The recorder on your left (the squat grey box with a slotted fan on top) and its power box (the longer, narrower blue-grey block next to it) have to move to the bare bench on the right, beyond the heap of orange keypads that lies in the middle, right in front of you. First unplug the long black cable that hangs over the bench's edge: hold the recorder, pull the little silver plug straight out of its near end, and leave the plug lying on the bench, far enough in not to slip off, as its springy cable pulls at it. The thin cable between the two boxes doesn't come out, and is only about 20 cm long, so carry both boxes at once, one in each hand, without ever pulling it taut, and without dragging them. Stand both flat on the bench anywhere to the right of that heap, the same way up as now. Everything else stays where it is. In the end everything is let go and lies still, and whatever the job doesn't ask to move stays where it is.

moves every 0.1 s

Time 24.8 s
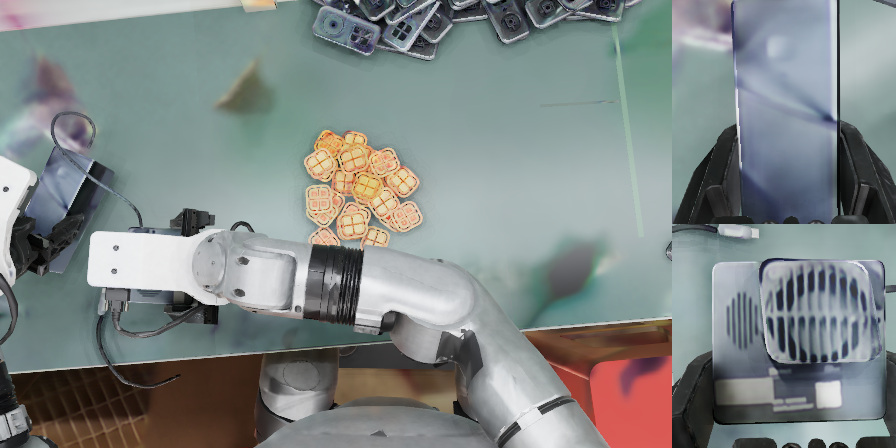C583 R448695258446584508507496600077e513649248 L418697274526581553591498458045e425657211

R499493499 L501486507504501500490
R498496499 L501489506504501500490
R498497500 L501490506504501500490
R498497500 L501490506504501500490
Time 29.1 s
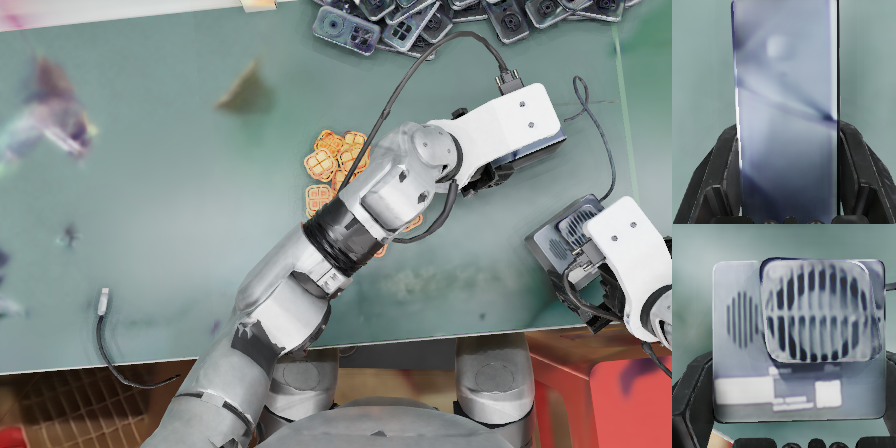C583 R554700263470582549583497556077e582642205 L535702290557579522538498408045e480661250

R505513496 L512506493503505500490
R505512496 L511504493503505500490
R505510496 L512501493503505500490
R505508496 L512501493503505500490
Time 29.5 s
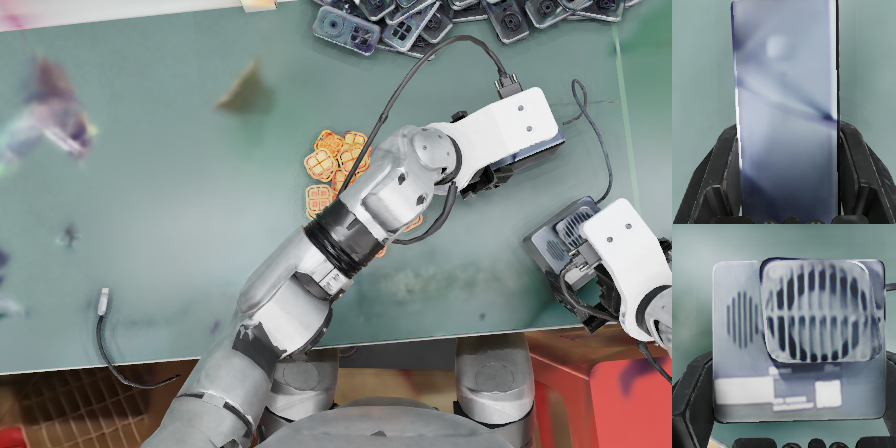C583 R554703263470582548583497556077e582644205 L535704290557579522538498407045e481661249

R505506496 L511501493503504501490
R504505497 L510501492502504501490
R504505496 L509501492502504502490
R504504496 L509501491502504501490
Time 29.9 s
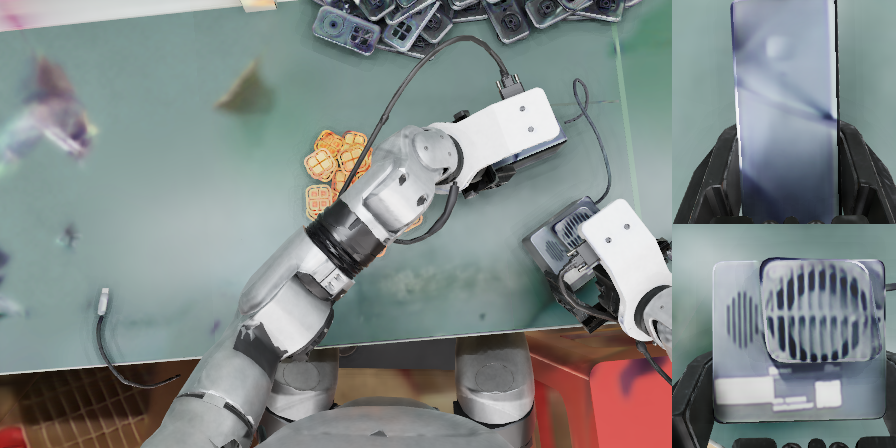C583 R554704263470582548583497556077e582645205 L536704290558578523538499407044e481661249

R505504496 L508501491501504501490
R505504496 L509501491501504501490
R504504496 L507501492500504501490
R503502497 L505501494
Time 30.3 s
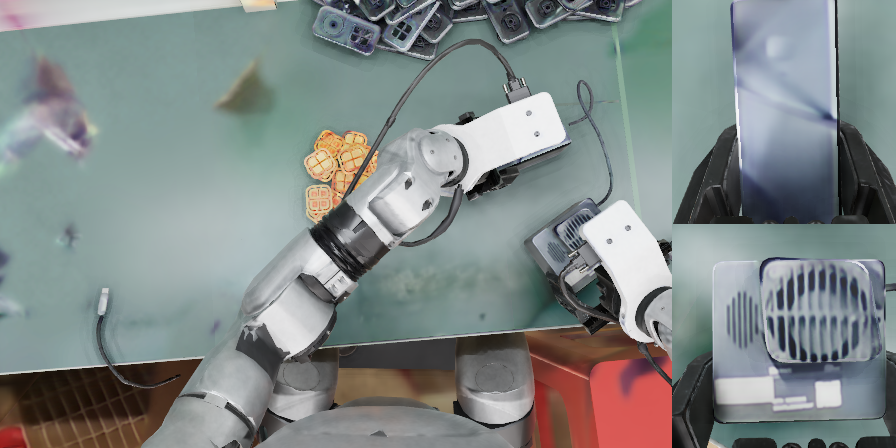C583 R555705262471583548583497556077e582645205 L537704290557579524536502407044e482661249

R502501498 L504501494
R502501499 L503501495
L503500495
L502501496
L502501496
